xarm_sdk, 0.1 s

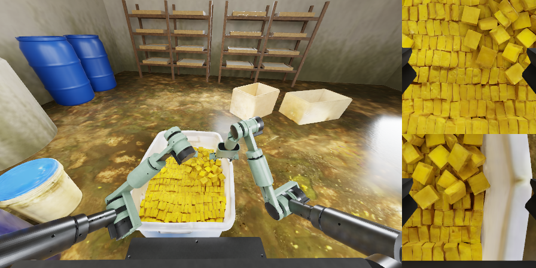R 623 -139 441, 41 -1 -91, -1 -100 1, 75. L 620 76 471, 51 -1 -86, -1 -100 1, 75. Base. Camera 102 -2 1027, 79 -2 -61, -1 -100 2
right.set_servo_cartesian([622.6, -138.5, 441.0, 179.6, -24.0, -0.2])
right.set_gripper_position(850)
left.set_servo_cartesian([620.1, 76.3, 470.8, 179.5, -30.6, -0.4])
left.set_gripper_position(850)
base.move(0.0, 0.0, 0.0)

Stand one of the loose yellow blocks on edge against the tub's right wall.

left.set_servo_cartesian([618.5, 67.3, 456.8, 179.0, -30.6, -4.7])
left.set_gripper_position(757)
